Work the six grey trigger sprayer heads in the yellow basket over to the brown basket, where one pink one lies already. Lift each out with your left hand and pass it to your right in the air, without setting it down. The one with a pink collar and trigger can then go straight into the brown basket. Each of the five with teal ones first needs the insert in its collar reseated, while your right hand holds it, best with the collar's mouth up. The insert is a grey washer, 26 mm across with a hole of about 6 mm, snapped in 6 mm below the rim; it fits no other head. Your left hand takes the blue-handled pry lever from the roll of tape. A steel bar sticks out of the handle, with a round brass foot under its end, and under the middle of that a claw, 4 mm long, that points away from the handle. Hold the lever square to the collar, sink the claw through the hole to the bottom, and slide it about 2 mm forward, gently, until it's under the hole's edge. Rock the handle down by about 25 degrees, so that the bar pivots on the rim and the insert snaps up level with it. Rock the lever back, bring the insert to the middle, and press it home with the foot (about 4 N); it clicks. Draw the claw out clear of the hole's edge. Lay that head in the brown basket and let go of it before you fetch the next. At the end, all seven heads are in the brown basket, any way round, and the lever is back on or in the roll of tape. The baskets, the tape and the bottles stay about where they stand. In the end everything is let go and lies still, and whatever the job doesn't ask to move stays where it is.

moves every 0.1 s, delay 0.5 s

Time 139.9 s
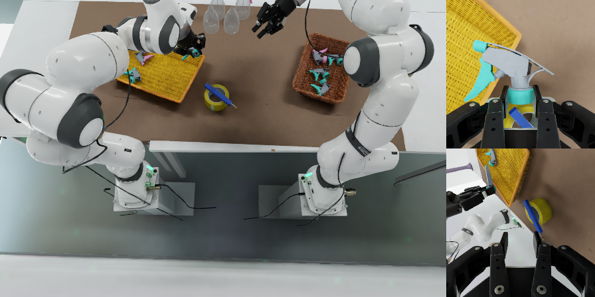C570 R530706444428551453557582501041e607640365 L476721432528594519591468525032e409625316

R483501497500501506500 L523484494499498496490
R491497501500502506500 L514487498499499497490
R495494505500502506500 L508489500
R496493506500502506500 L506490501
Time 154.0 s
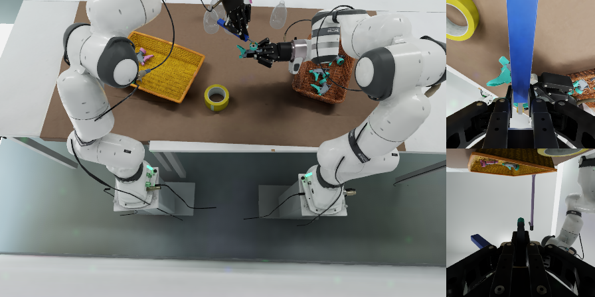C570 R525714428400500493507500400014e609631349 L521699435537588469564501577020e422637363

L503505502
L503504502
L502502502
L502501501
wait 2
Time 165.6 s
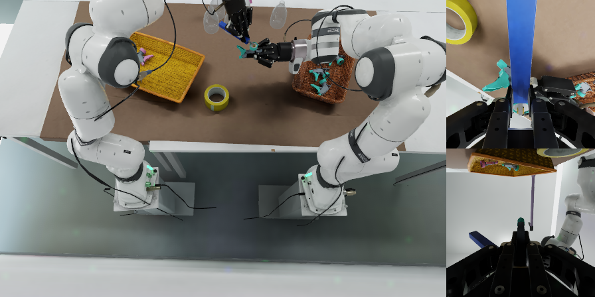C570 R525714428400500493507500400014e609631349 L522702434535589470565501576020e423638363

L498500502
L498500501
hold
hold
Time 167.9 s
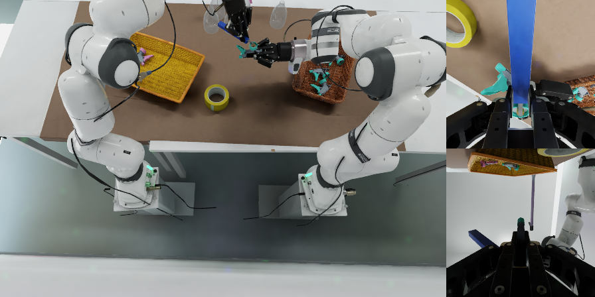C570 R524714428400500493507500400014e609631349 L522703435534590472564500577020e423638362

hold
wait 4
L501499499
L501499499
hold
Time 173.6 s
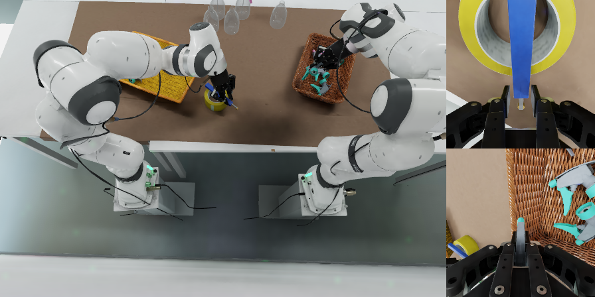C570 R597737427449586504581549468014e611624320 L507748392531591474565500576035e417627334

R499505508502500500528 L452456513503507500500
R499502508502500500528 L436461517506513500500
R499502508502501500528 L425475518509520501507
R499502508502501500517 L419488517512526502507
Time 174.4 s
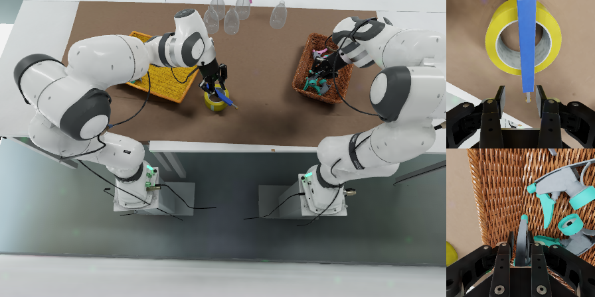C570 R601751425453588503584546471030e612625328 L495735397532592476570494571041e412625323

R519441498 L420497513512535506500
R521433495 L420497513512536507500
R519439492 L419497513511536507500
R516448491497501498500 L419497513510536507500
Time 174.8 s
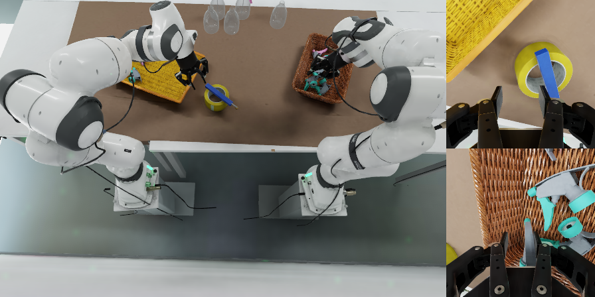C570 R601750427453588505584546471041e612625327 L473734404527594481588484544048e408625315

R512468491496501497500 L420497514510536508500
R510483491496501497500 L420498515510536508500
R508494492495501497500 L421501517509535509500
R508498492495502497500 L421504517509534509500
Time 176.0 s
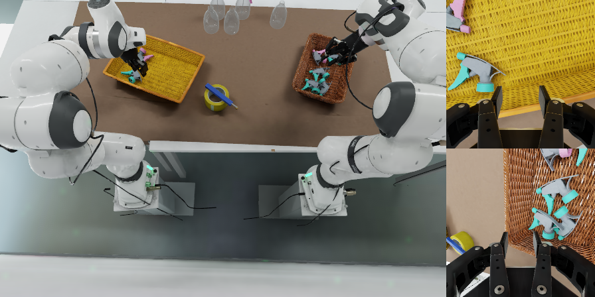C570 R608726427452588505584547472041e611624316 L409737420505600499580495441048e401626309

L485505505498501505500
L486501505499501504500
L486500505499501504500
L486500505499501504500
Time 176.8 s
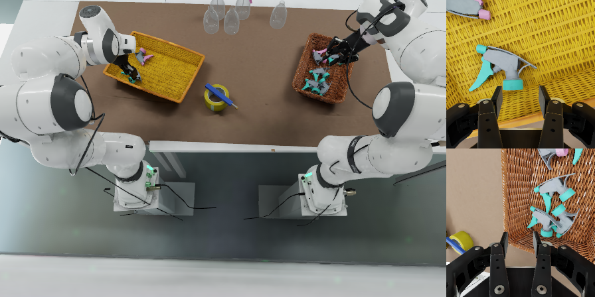C570 R609725427453588504584547472041e611624316 L397746423503600500576497435048e400625317

hold
hold
L501499499
L502499498
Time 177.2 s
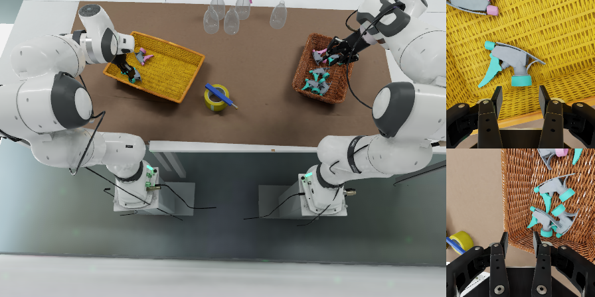C570 R609725427453588504584547472041e611624315 L394746424500600500575500434048e400625318

L502499498
L502499498
L502499498
L502499498
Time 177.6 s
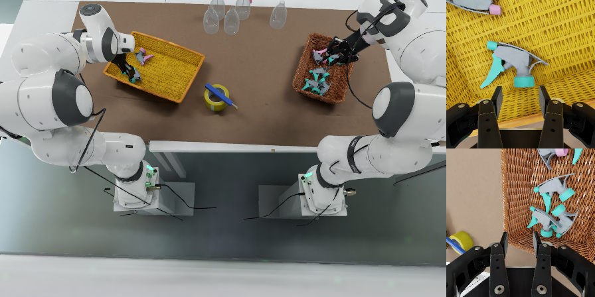C570 R609725427453588504584547472041e611624315 L394747425500600499576500435048e400625319

L502499499
L502499499
L502499499
L501508499
L501517499
L501528499
L500538500
L500538502
L500534502
L500523503
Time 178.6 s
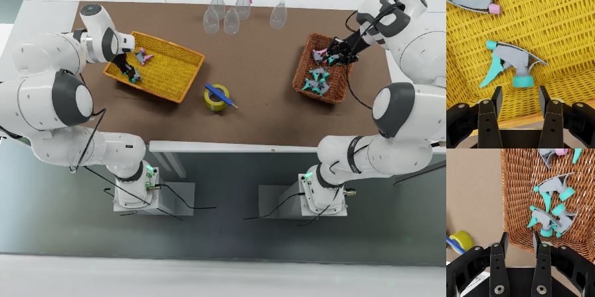C570 R609725426453588504584547472041e611624315 L394747424500600499576500435048e400624320

L500514503
L500508502
L500506501
L500506501
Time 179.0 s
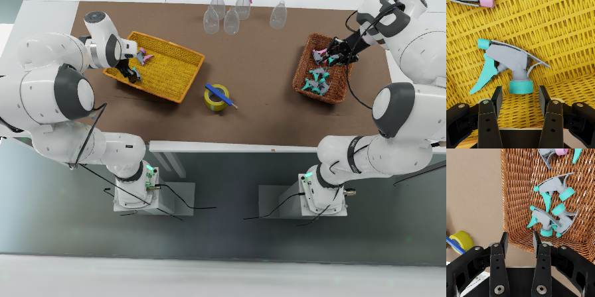C570 R609725426453588504584547472041e611624315 L394755423499600498576500435048e401624323

L500505500
L500504500500500499460
L500502499500500499460
L500501499500500499460
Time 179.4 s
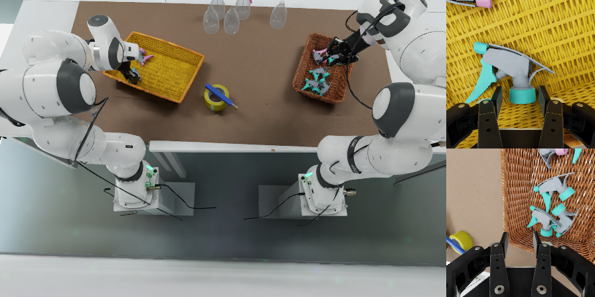C570 R609725426453588504584547472041e611624315 L394758424499600498576500435048e401625327

L500501499500500499468
L500501499500500499469
L500501499500500499469
L500493499
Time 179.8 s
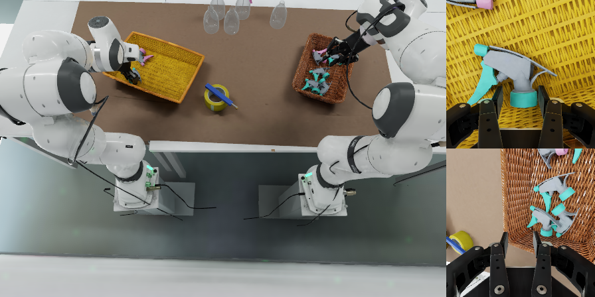C570 R609725426453588504584547472041e611624315 L394759424499600499576501435039e401625328

L501484499
L501463499
L501442499
R493495502 L507419500501499499490
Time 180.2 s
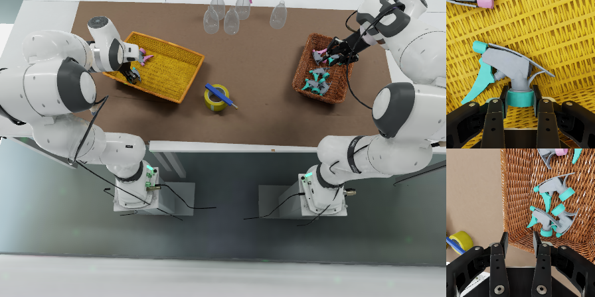C570 R609725426453588504584546472041e611624315 L394759424499600499576500435032e401625328

R486490503 L513405500502497499490
R469479507499498502500 L532411498503490497490
R454468510497496504500 L549423497504483496490
R437460513495492509500 L565446496504475494490
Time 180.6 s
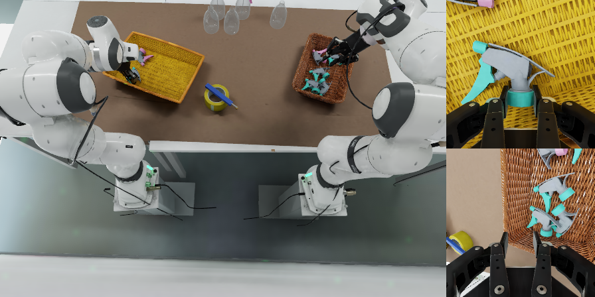C570 R609725426453588504584546472041e611624315 L394757424500600499577499436032e401625326

R427456515492487512500 L572464496504471493490
R422461518491484516500 L574476495502468492490
R421469522489482517500 L574482495502466491490
R420481526488482519500 L573483496502466490490
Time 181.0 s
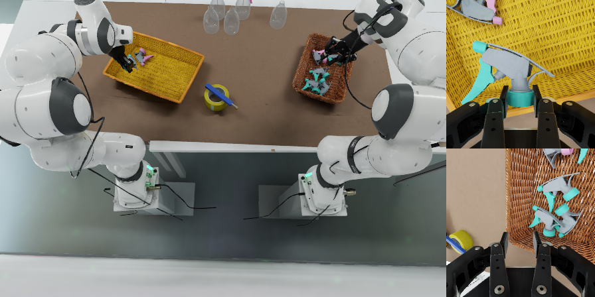C570 R605724427453588504585546474041e610624315 L398735425503600500579498439032e400625313

R419489528488481520500 L572484497503466489490
R418494529489480521500 L572483496502466489490
R418495528490479522500 L571483495501466489490
R418494527491479522500 L572483495500466488490
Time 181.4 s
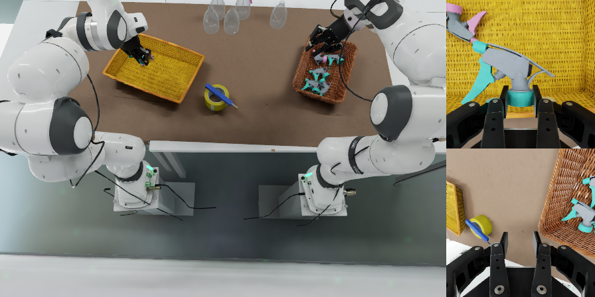C570 R584711428445583494583554484041e610624318 L421725425512599505593491464032e402626306

R419493527491480523500 L572483496500466487490
R418493525492481523500 L573483496499467487490
R418494523492482523500 L575484497498469487490
R419500516493485520500 L577484498498474488490
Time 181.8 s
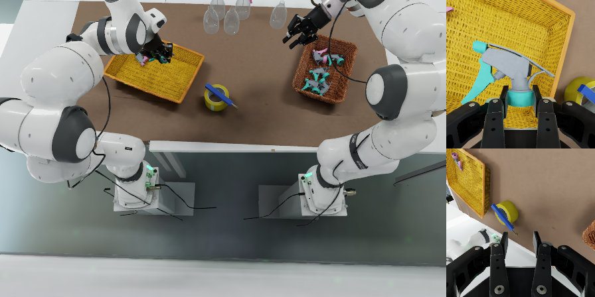C570 R560707433434571477574567492041e610626334 L444723425522597511598479498032e404626305

R420505509494487517500 L579484500498479490490
R431510499496491512500 L574486502498486493490
R442513492497494508500 L569488504498492495490
R458512492498497505500 L555490506498496497490
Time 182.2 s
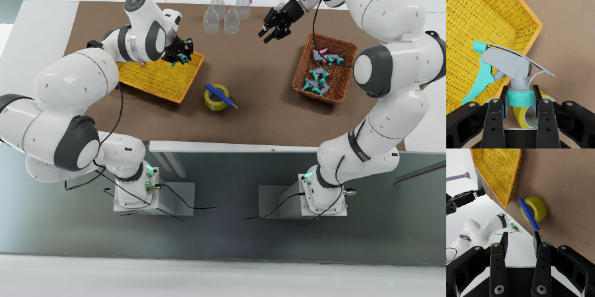C570 R536705439426555460560580500041e609633354 L466720423530594518589466531032e407627304

R469510493499499504500 L542492507499498499490
R482506498499500503500 L525493508
R491505502 L513494507
R495505504 L506494506
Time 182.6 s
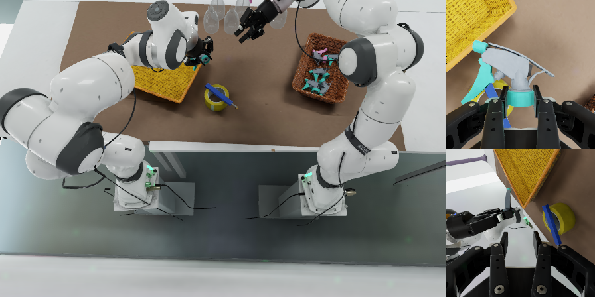C570 R513707439425542449547588502041e604642367 L487717421534591524577458549032e410627305

R497505504499501503500 L504494505
R497505504499501503500 L504494504
R497505503 L504494503
R499505502 L504495502
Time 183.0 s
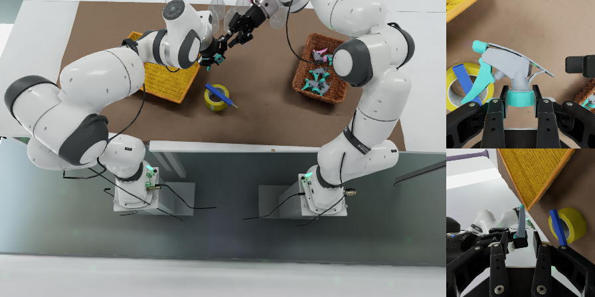C570 R504709436426541447546589504041e601643368 L499716421537590523574456551032e413626310

R499503501 L502497501
hold
hold
R499498500 L499501499
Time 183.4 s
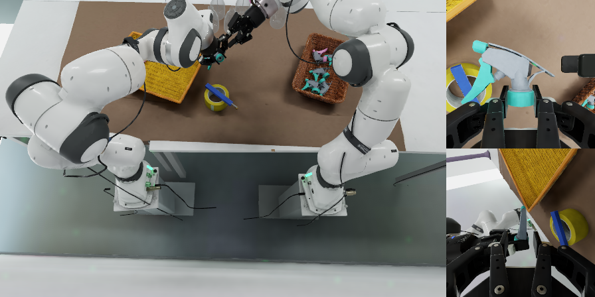C570 R503709436425540448545589503041e601644369 L499715422537590523574457551032e413626311

R499498500
R500498500
R500498501
R500497501
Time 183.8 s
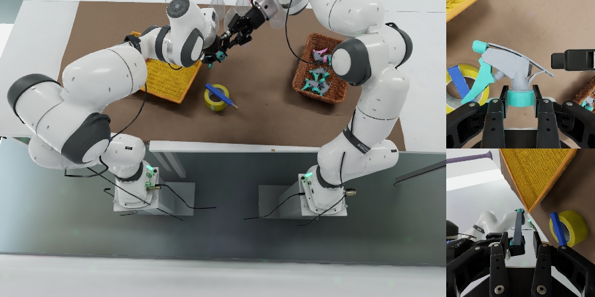C570 R503711437424538448543590502041e601644370 L500714423535590525575457551032e414626311

R500497501
R501498500
hold
hold
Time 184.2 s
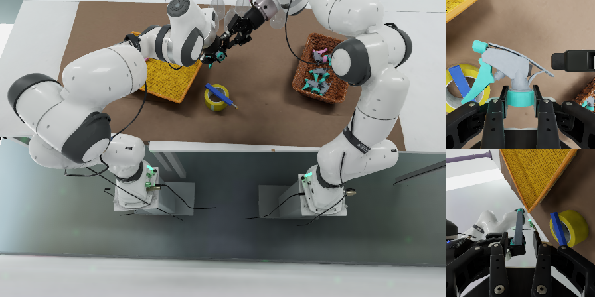C570 R503711436424538447544590502041e601644370 L500714423535590524575457551032e414626311

hold
hold
hold
R495503495
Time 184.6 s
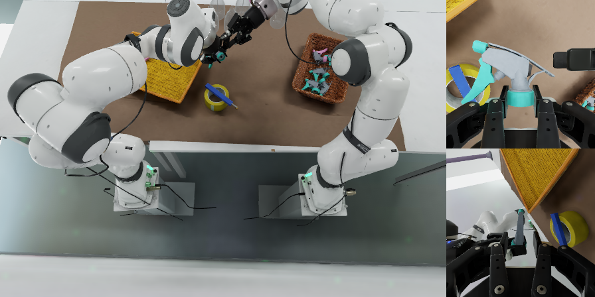C570 R503710437424538448543590503041e601644369 L500714422535591524575458551032e414626311

R489505491
R480510485500501499500
R473514480
R472516478
R474515477
R481512482
R487509486
R494505491
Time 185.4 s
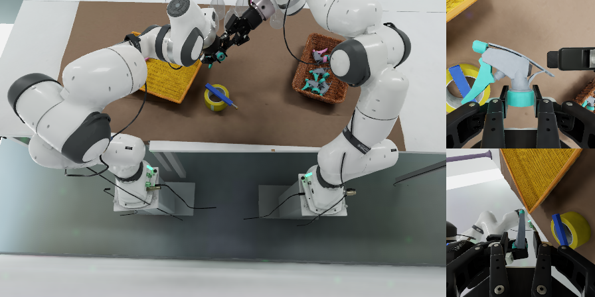C570 R499711435424539448544590503041e600644369 L500714422535591524575458551032e414626311

R498502495
R500500496
R501500497
R501500496500501500460
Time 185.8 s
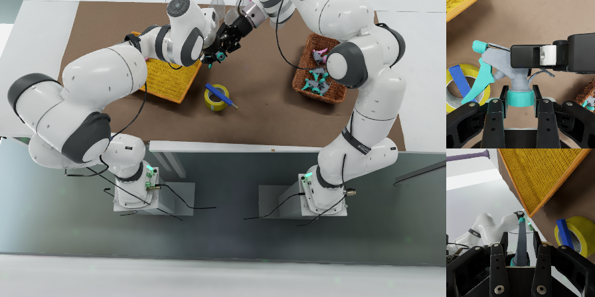C570 R491715430425540448545589503041e597644368 L500714422535591524575458551032e414626311

R501501496500501500460
R501500496500501500460
R501500497500501500477
R501499498500500501487
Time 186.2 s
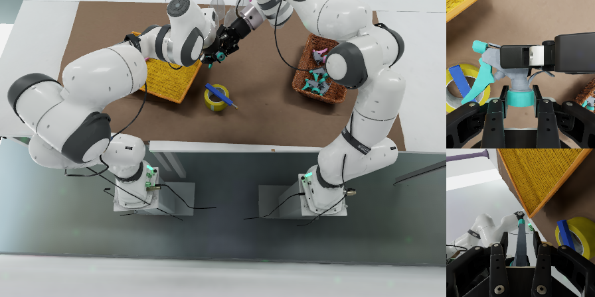C570 R490716429425540448545589503041e596644368 L500714422535591524575458551032e414626311

R500499499500500501487
R500499499500500500487 L499500500500499499516
L499500501500499499516
L496492498500499499516
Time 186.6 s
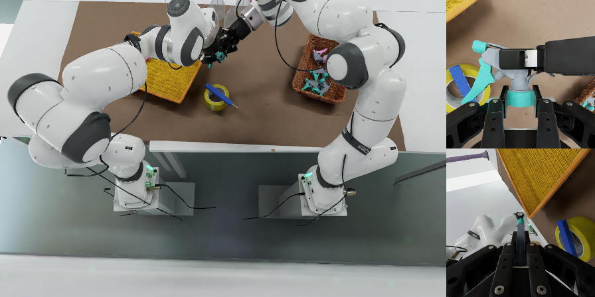C570 R490716428424540448545589502014e596644367 L500714422535591524575458551032e414626311

L493483496500500500509
L490472487
R501501502 L487464479499500500500
R501501502 L491477468497500499500
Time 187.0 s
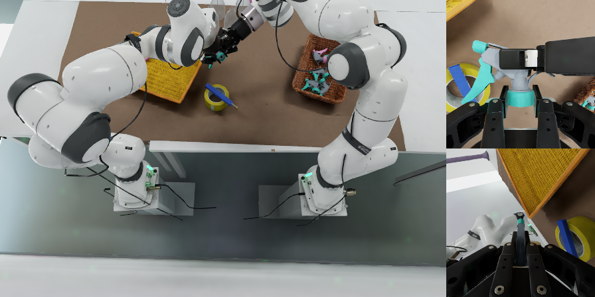C570 R490716428424540449545589502014e597643367 L500714422535591524575458551035e414626311

R501501502 L497494459494499498500
R506498506 L504515454488497497500
R512495510 L507530453483496497500
R525490515496503499490 L509538456480495497500
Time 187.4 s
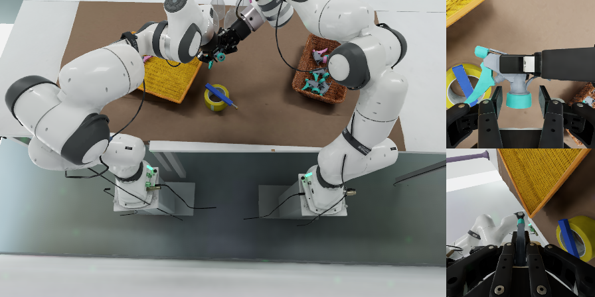C570 R490716427424540449545589502014e597643367 L498710422535591523574458552048e413626309

R537485519492507498490 L511540459478495497500
R541484515478516495490 L516542464478495497493
R540486509466525492490 L520545468477495497493
R536492499456530491490 L525549474477495497493
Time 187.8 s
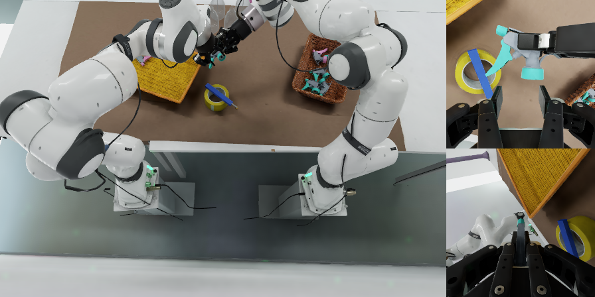C570 R490716428424540449545589502014e597643367 L496708413534592517574463556048e411627302

R534497492451532492490 L527551478477495498500
R532499486447531494490 L530551481480496498500
R532500485445530495490 L532549484484497497500
R531501484444527498490 L532541489490498496500
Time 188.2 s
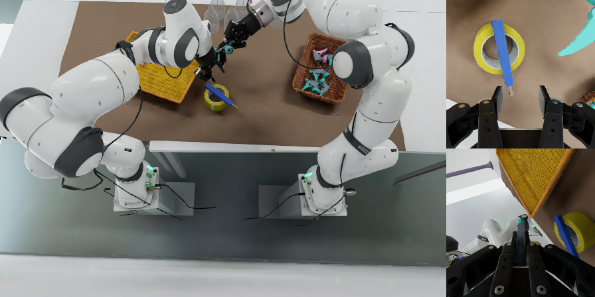C570 R500713435419536454546588487014e601641366 L496718401533594500570475567044e411627305

R530500484445524500490 L529534491494499496500
R527499483452518503490 L523520494497499496500
R525498484459514504490 L519509496498499496500
R522496486470509504490 L515502497499498496500
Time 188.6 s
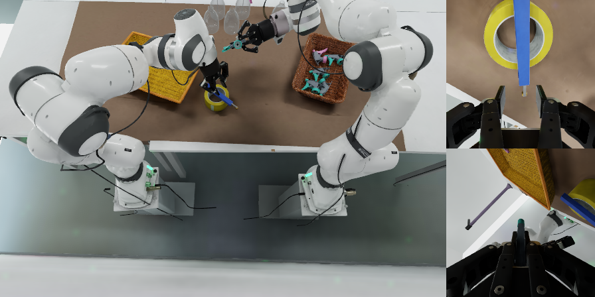C570 R510712435407520469536566434014e606637360 L500733395531593483567491573041e413625317

R519495488479505504490 L514499498500498497500
R511492492488502503490 L513500497500498497500
R505489496493500502490 L513500497500499497500
R499488498495499502490 L510501497
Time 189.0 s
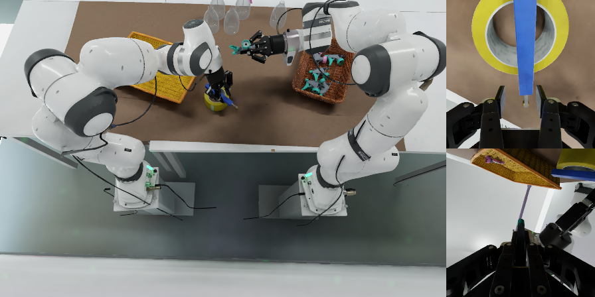C570 R519715432401507488513522403014e608633353 L504743392532592477567496574041e416626327

R497487499496499502490 L506501498
R497488499497499502490 L503502500
R497489498497498501490 L501502501
R497491499
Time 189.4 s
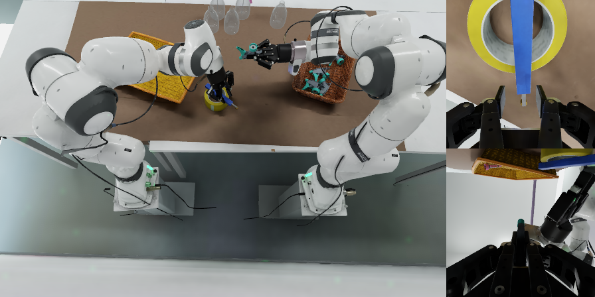C570 R525717429400502494506503400014e610631350 L505743392533592477567495574041e416626328

R498494500
R498497500
hold
hold
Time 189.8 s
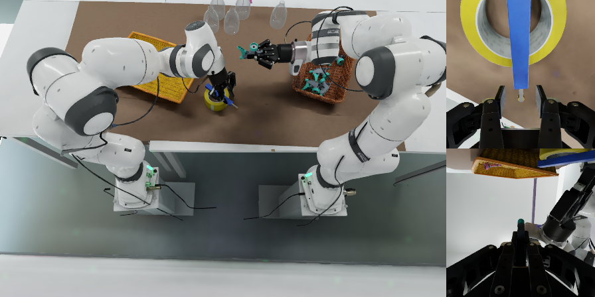C570 R525716428400501495505501400014e610631350 L507743392534591477566494575041e417626328

R499502501
R500501501
R500501502
R500501502
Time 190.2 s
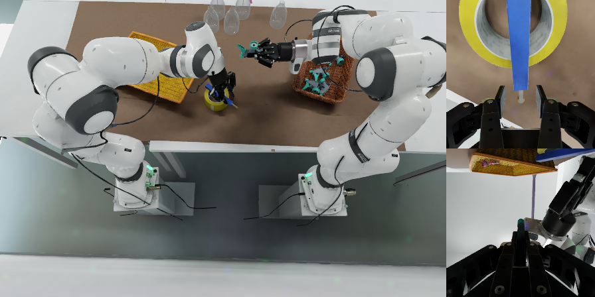C570 R525714428400500494506499400014e610630348 L508744392534591477566494575041e417626329

hold
hold
R500502500
R500503500
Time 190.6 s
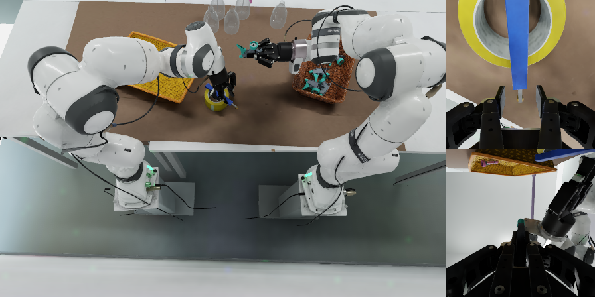C570 R525714428400500494506499400013e609630348 L508743392534591477566494575041e417626329

R500503500
R500503500 L499504500498499500500
R500503500 L499508499497499500500
R500502501 L499512499495498500500
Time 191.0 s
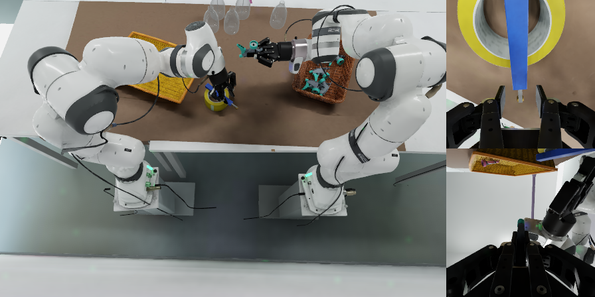C570 R525713428400500494506500400013e609630348 L508743392534591477566494575041e417626329

L499514500493497499500
L499514501493497499500
L500512502495498499500
L501507503497499500500
L502503503
L501500503
